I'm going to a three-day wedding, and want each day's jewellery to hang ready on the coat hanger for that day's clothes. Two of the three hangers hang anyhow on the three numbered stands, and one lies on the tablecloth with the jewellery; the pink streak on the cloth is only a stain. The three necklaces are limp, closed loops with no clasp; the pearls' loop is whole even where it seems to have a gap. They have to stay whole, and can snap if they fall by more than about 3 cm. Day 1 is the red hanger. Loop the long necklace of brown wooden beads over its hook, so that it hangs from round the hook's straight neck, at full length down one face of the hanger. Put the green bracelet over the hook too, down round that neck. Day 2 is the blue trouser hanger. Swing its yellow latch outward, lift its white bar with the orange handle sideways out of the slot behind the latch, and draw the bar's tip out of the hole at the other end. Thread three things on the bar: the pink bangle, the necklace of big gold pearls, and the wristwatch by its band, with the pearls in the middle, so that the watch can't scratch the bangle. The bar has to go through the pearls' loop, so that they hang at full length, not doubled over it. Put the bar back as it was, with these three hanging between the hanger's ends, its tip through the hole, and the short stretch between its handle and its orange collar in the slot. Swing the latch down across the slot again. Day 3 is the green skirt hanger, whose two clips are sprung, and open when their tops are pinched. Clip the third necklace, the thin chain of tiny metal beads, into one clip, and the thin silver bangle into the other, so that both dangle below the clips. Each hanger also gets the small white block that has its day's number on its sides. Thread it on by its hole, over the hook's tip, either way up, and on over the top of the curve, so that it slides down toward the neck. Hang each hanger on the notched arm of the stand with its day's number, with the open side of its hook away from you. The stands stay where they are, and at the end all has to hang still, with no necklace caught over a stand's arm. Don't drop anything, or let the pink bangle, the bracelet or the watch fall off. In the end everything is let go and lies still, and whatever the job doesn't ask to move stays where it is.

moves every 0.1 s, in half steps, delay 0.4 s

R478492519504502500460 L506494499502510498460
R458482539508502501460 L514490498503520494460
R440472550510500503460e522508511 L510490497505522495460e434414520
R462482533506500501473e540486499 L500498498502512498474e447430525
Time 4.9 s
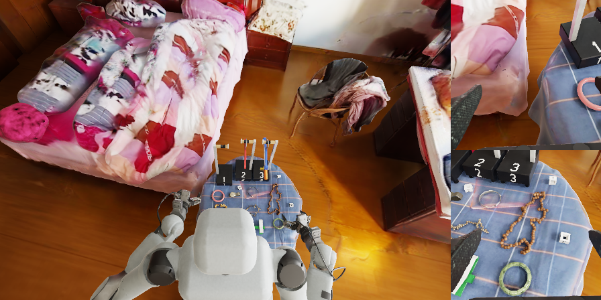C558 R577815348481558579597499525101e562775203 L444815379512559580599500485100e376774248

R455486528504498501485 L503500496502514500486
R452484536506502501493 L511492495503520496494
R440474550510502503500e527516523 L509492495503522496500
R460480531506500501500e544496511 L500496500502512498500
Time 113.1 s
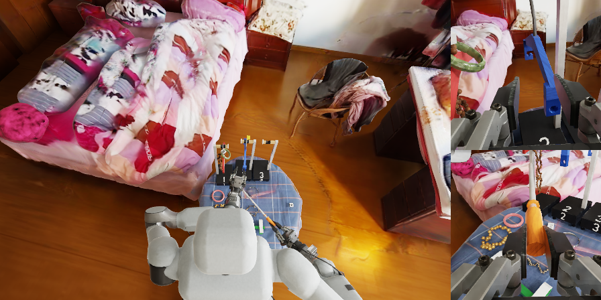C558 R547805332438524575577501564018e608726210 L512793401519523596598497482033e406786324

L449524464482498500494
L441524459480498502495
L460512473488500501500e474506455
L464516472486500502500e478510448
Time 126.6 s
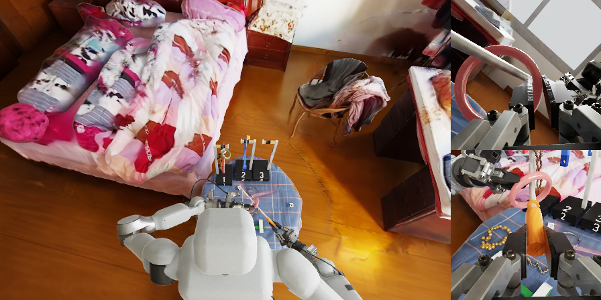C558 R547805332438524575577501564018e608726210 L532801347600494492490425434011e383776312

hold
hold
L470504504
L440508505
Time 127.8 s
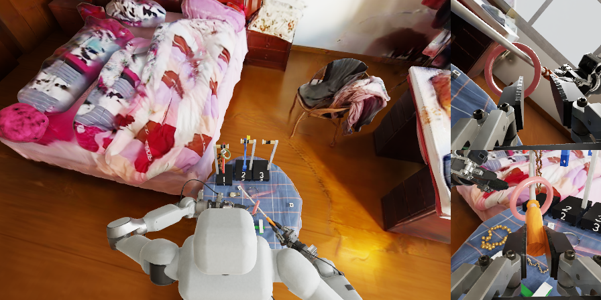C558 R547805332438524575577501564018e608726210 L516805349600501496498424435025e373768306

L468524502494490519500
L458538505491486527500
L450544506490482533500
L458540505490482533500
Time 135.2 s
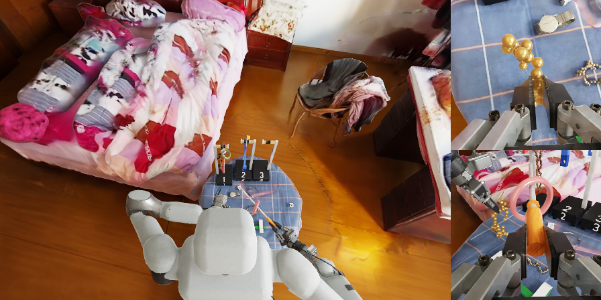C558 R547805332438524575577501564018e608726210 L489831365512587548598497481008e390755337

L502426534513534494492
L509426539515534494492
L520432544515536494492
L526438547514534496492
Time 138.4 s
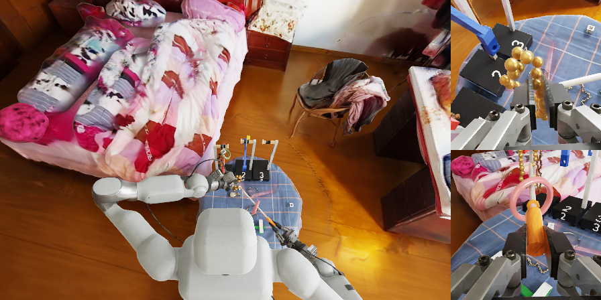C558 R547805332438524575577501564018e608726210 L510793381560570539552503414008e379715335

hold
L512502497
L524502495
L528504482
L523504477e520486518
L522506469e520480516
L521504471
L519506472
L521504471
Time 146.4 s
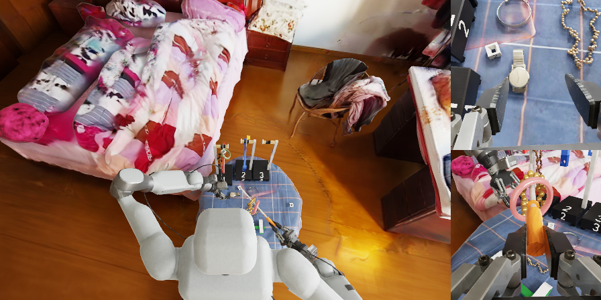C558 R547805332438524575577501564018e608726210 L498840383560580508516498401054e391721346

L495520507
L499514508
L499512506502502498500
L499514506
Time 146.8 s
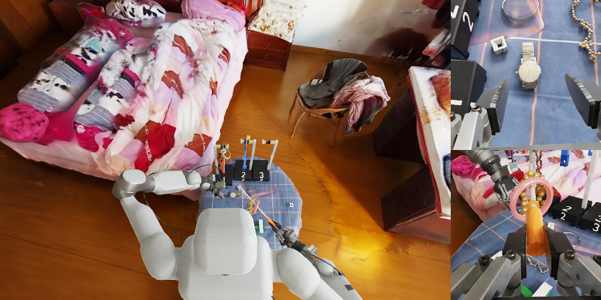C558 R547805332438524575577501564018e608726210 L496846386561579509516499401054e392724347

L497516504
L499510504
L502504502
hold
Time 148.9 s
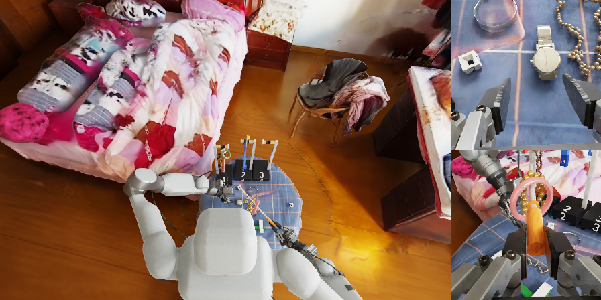C558 R547805332438524575577501564018e608726210 L508854379561579504509499400050e401731352

L512516499
L510514501
L510510501
L510510501
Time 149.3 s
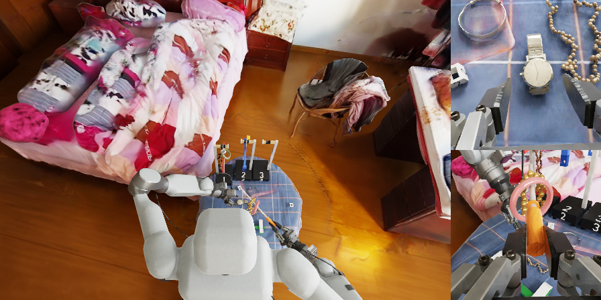C558 R547805332438524575577501564018e608726210 L512857377560580503507498400050e404734353

L510510501
L510510501
L504506501500500500494
L502500500500500500494
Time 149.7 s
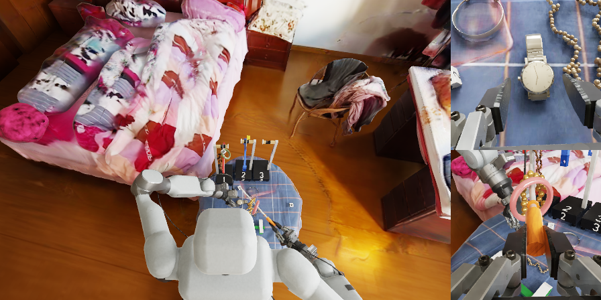C558 R547805332438524575577501564018e608726210 L513859377560580503507498400050e406736353

L500498502500500500488
L500498500500500500488
L500498500500500500488
L500498500500500500488
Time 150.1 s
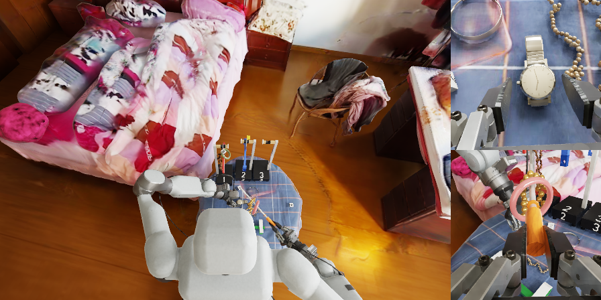C558 R547805332438524575577501564018e608726210 L515860377560580503507498400045e407737354

L500498500500500500494
L500498500500500500494
L500498502500500500494
L500500502500500500504
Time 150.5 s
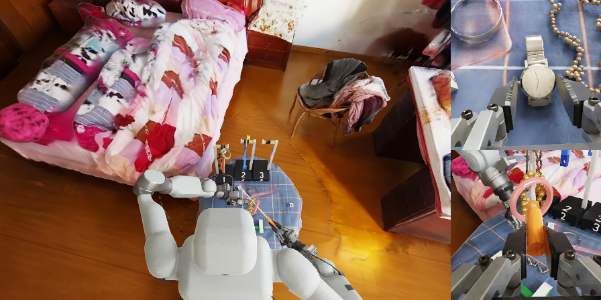C558 R547805332438524575577501564018e608726210 L515860377560580503507498400037e407737354

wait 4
L479456513500498498500
L460414521501496496500
L455392530504484485500
L468394516503476475500
L472406501503472473500e396498426
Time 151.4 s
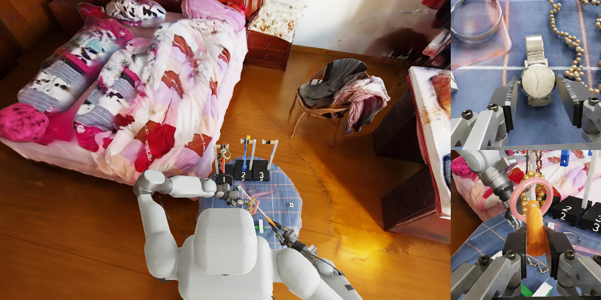C558 R547805332438524575577501564018e608726210 L514858376560580502507497400037e403735352

L476410501507470473500e404508421
L481414496509470473500
L481420490509472473500
L484426488509472475500
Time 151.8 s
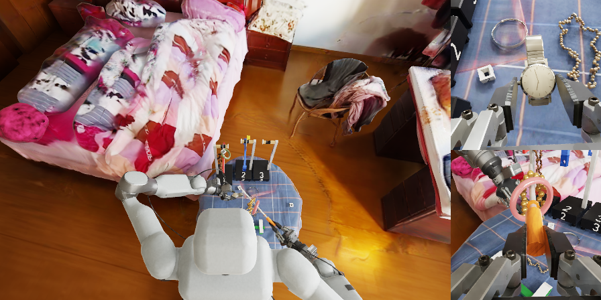C558 R547805332438524575577501564018e608726210 L506838382569571515522499402037e388729343

L482432488511472476500
L488436483513474476500
L486442486515472476500e467528444
L509448475514476480500e484536468
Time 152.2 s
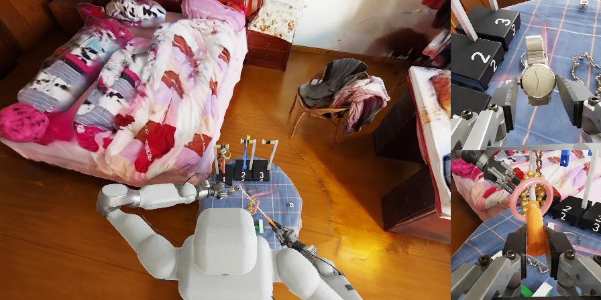C558 R547805332438524575577501564018e608726210 L501822383575556536543501410037e374730329

L532454464510478485500
L533470470505490489500
L520490479
hold
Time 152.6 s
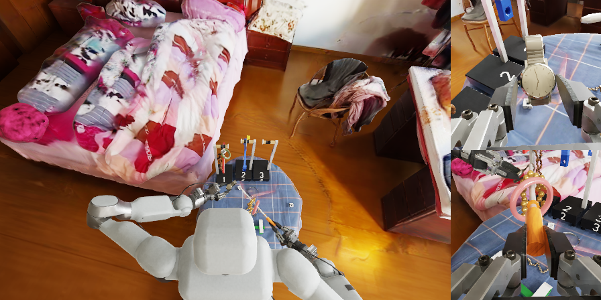C558 R547805332438524575577501564018e608726210 L499810382573540556560503420037e368734321

hold
hold
hold
hold
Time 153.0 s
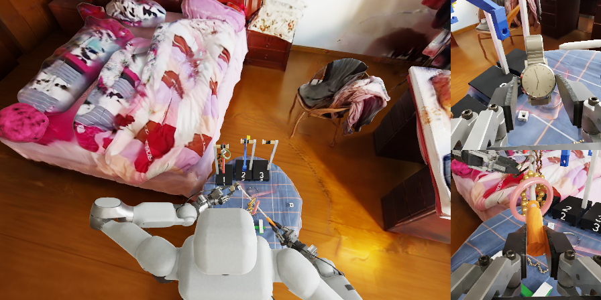C558 R547805332438524575577501564018e608726210 L503807379572535560563502423037e368737321

hold
L503504494498502500500
L508510487496506500500
L514510482
L516506480
L521502473
L523502471
L521502471
L521502471
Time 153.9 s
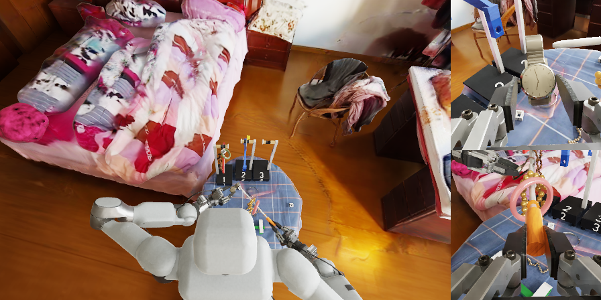C558 R547805332438524575577501564018e608726210 L505808376573536558562501421037e369738322

L524504469
L526504467
L524502469
L515502478
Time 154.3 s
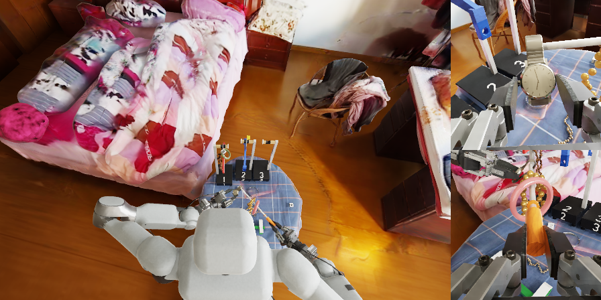C558 R547805332438524575577501564018e608726210 L508808372573536558562501421037e371740324

L512502482
L510504485
L512504482
L512504482e504518500
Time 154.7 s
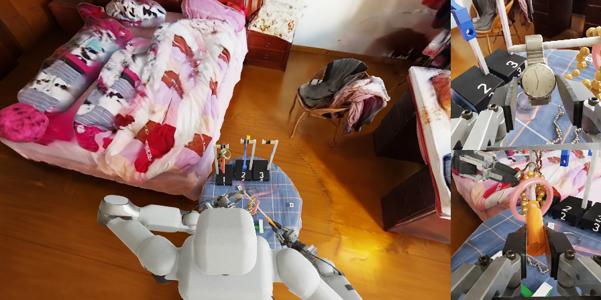C558 R547805332438524575577501564018e608726210 L512808367573536558562501421037e373742326

L512504482e504518500
L512504482
L510502487
L505502491
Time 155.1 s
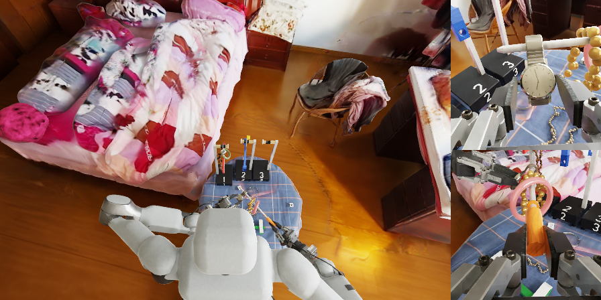C558 R547805332438524575577501564018e608726210 L514809365573536558562501421037e374744326

L503500496
L501500496
L501500496
hold
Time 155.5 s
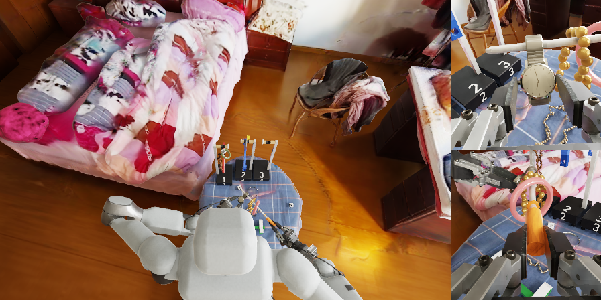C558 R547805332438524575577501564018e608726210 L515809363573536558562501421037e375746326

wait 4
L502502498500500502515
L502502500500500500515
L502500500500500500512
hold
hold
hold
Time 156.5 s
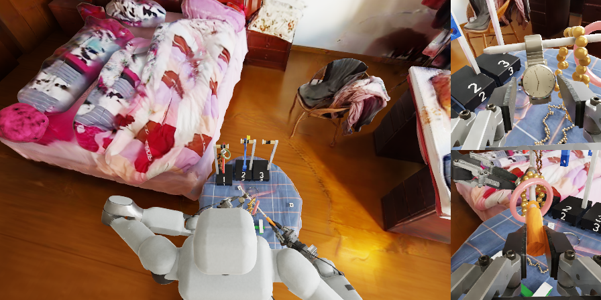C558 R547805332438524575577501564018e608726210 L516809362573536558561501421048e375746327

hold
hold
hold
L473488491500498498500
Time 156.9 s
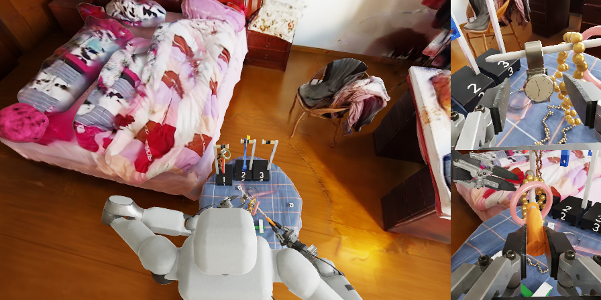C558 R547805332438524575577501564018e608726210 L516809362573536558561501421051e375747327

L447476480500494498500
L441474479500494498500
L455474512501484494500
L456478548501474492500
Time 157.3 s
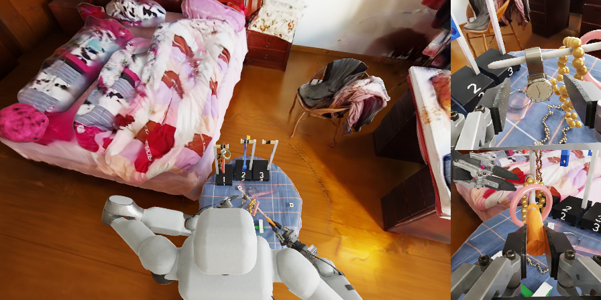C558 R547805332438524575577501564018e608726210 L514808362573536558562501421051e374745325

L471486540499480492500
L480486547501478492500e506524497
L482484563503470492500e519540510
L491488543503480494500
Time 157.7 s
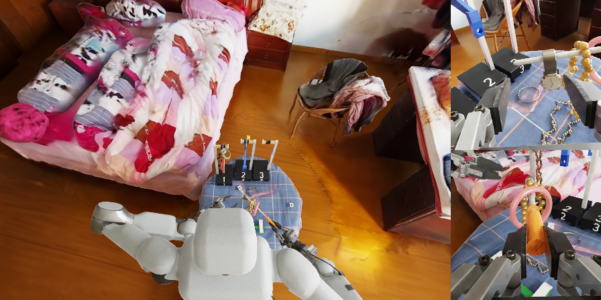C558 R547805332438524575577501564018e608726210 L503803365567533567571499430051e369744318

L505484542503480496486
L507480560505472495486
L515482540503482496490
L517488540503482496500
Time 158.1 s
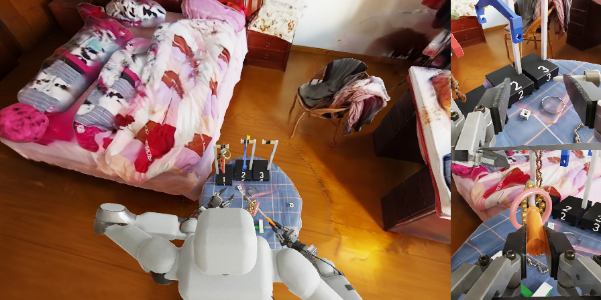C558 R547805332438524575577501564018e608726210 L500801375556529578582496442049e372749321

L523484554505474495500
L528484545506480497500
L531484542506482497500e565560520
L532484548506478499500e574570515
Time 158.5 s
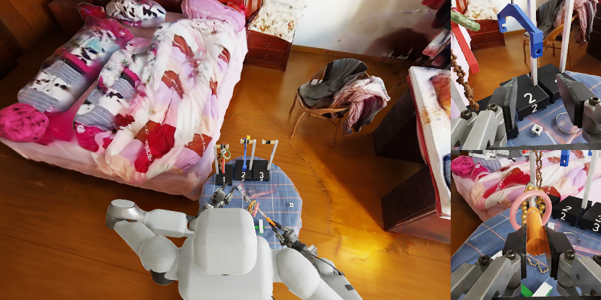C558 R547805332438524575577501564018e608726210 L502798383545526585589496454038e380756327

L538482548506478497500
L531486540504482498500
L526490531504486500500e556552495
L521492526504488500500e546556480
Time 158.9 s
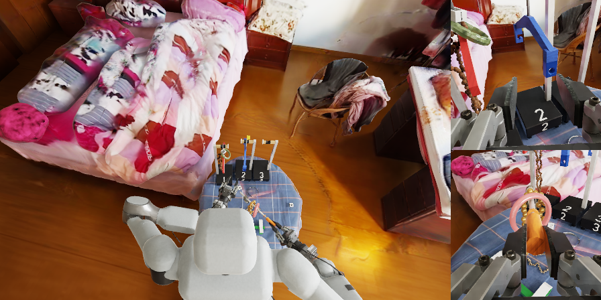C558 R547805332438524575577501564018e608726210 L508794392532521592595496468038e392765333

L514500518500490498500
L510498517500492498500
L508496515502494500500e525538477
L510498513502494500500e524546467
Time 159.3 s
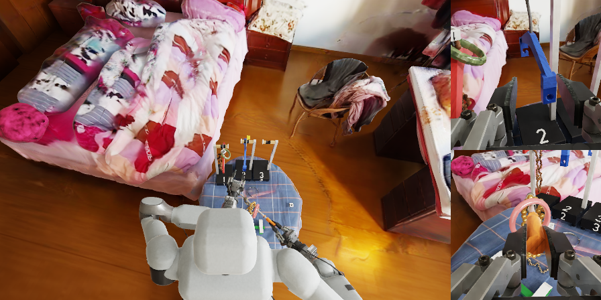C558 R547805332438524575577501564018e608726210 L514791399522518596597496478038e405775334

L505504511500492498500
L507498511500494500500
L507498511e523532473
L505498507e513530472
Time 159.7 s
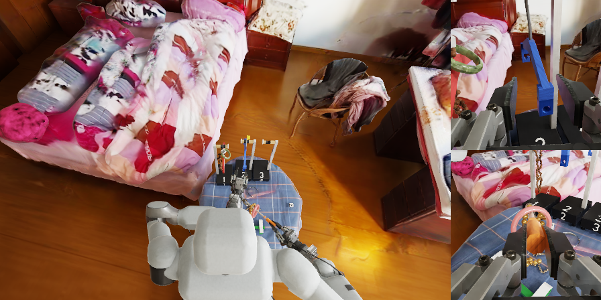C558 R547805332438524575577501564018e608726210 L517790402518517597598496483038e411782331

L496506502
L496502502
hold
hold
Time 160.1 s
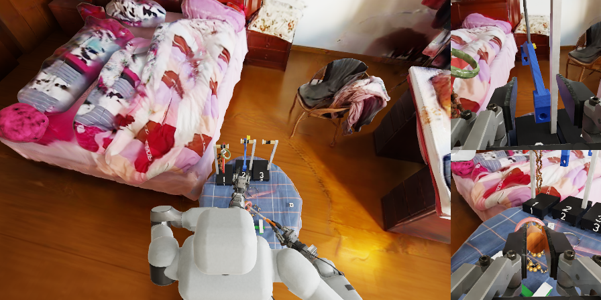C558 R547805332438524575577501564018e608726210 L518789403516517597599496485038e414786328

hold
hold
hold
R506500499499502510490 L498498470502504504492
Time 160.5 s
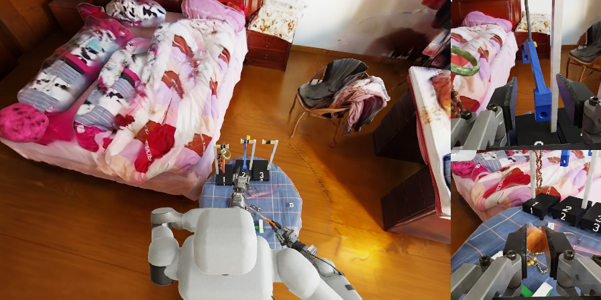C558 R547805332438524575577501564017e608726210 L518789403516517597599496485038e415788326

R512498497498506518490 L499494440503512508492
R511506495498504514490e482526484 L505498439501514506494e476524453
R511506495496506517490e475534477 L513498458503520510500e464516456
R518502500497510523490 L516508466502528514500
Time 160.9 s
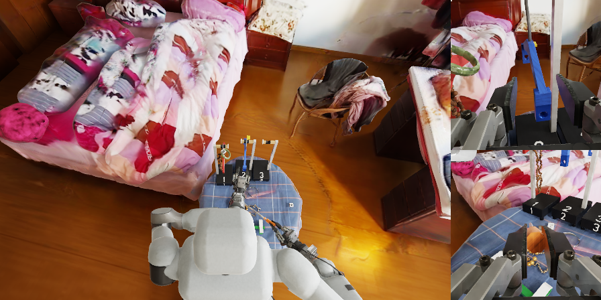C558 R547804332438522575578504563017e607726210 L517789402516516597599497484036e413788325

R518504496495508525490 L514504470504532518500
R517506494495506525490e476536485 L518498470506534517500
R517506494497506525490e465544476 L522498469506534517500e444458507
R522504499497510525490 L521500471506534519500e448456506
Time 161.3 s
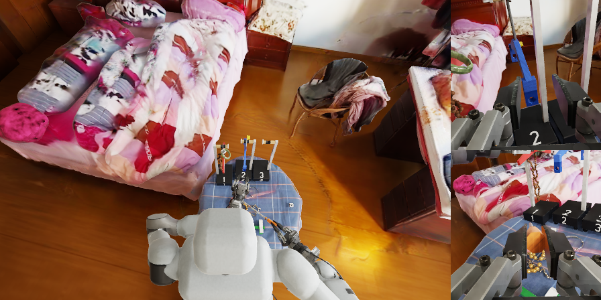C558 R550803332439515578579516559017e604731208 L520790392529516594595505469030e407788320

R518506498495510525490 L519500472506534519500
R515506494495508525490e474532487 L517498472506532519500
R515506494495508527490e468534484 L519500472506532517500
R520504498497510527490 L521498471506534517500
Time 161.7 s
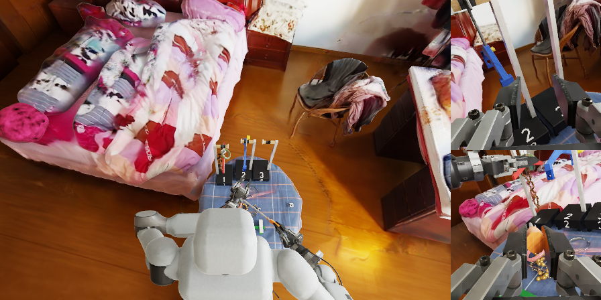C558 R553803331442504581577533554017e600737205 L525791385552519583581520445030e394778322

R518504496497508525490 L517500474506534519500
R517506494495508525490 L519498473508534519500
R515504494495508525490 L519500473508534517500
R515504494495506525490 L517502474506532517500
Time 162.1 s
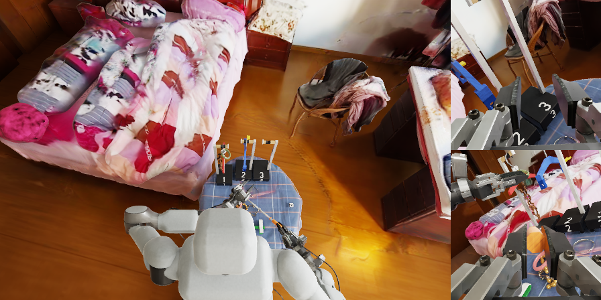C558 R556802330446497584573547549017e597742203 L529792379566523571565530430030e387770325

R516504496495506527490 L515502478506532519500
R516506496495508527490e479520493 L517500476508532519500
R513506494495508525490e477518491 L518500480508532517500
R515502494497508525490 L519504475506532517500
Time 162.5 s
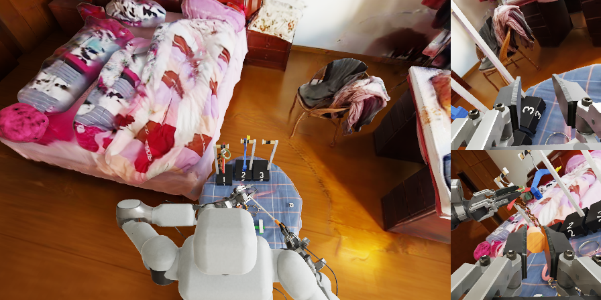C558 R560802330452490587566561544017e594745202 L533793372579530554542539418030e383759329

R517502494497508527490 L518502480508532519500
R515504494495508527490 L521500475508534517500
R516504496495508525490 L521500477506534517500
R514502496497506525490 L521502477506534519500
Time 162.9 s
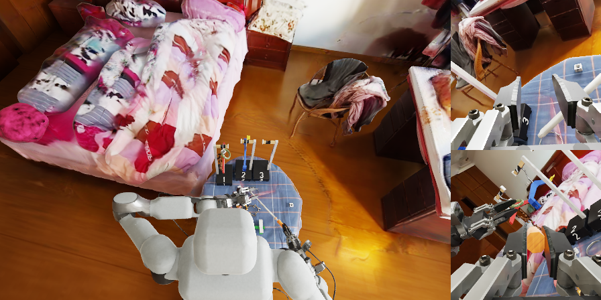C558 R563801329459484590556573539017e591748201 L537794366585539536516546413030e383750334

R507504495498504516490 L521500477508532517500
R502504498 L521500477508532517500e537470536
L521504475506534517500
L523498477506534517500
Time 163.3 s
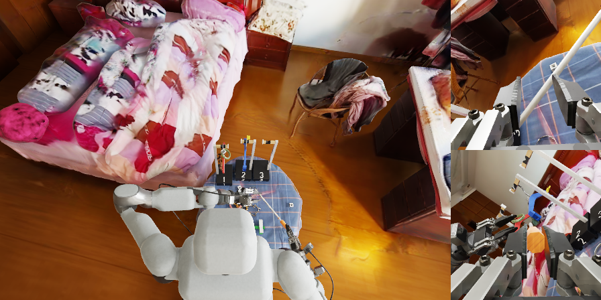C558 R567801329468479592543584534017e589749200 L541795360585549516487549414030e387742340

L522500479508532517500
L521502477508534517500
L520504479506530517500
L518502486506524513500
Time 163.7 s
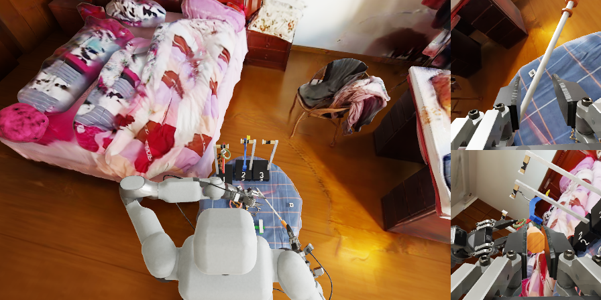C558 R567801328469479593542585533017e588750200 L545796354580560497461549422030e396735348

L515502488505520511500
L507502495503512508500
L507500495503510506500
L505502493503512506500
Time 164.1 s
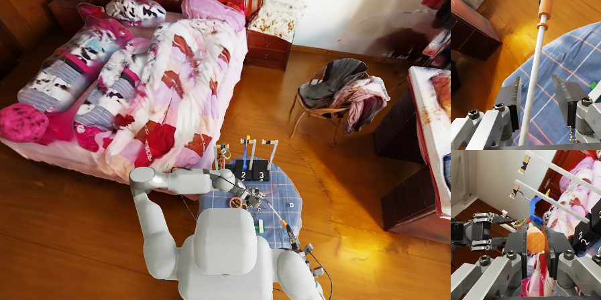C558 R567801328469479593541585533017e588750200 L548796348571568483440546435030e406729354

L509500491503512506500
L507502493503510506500
L509502491503512506500
L507502491503512506500
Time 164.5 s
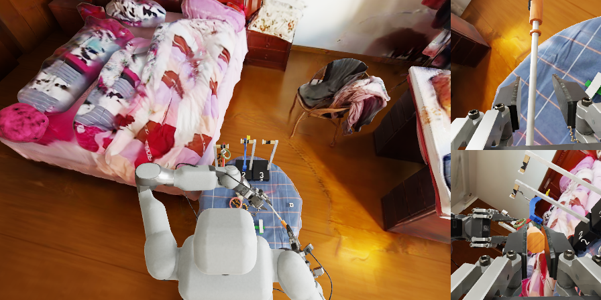C558 R567801328469479593541585533017e588750200 L550797346565572478432544442030e412725357

L506500497502506504500e515504504
Le502508502
hold
hold
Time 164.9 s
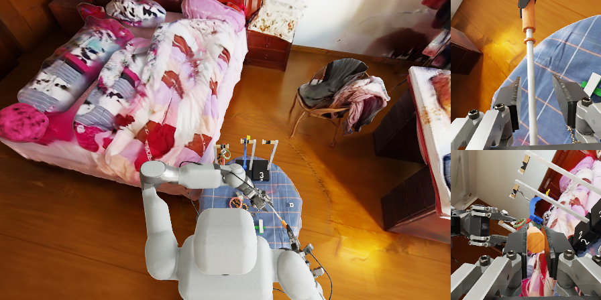C558 R567801328469479593541585533017e588750200 L551797345561575474426542447030e416724358

hold
L511514495
L521524491
L523526487
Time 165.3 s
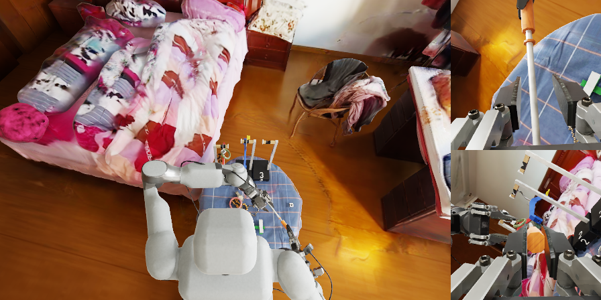C558 R567801328469479593541585533017e588750200 L552798345561575475426542448030e419725359

L511516495
L510512497
L510514497
L511516493500502500500e510522501
L509514495e508522499
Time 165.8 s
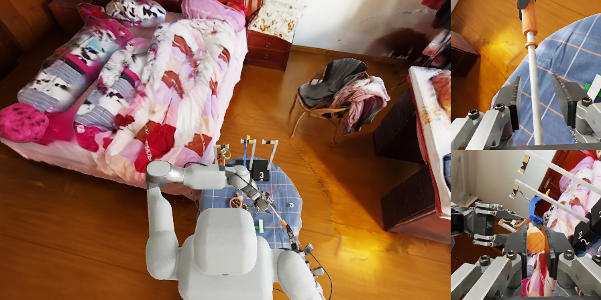C558 R567801328469479593541585533017e588750200 L555801343560575474426542448030e421727359

L511510495
L512510497
L510510497
L504508498500500500469
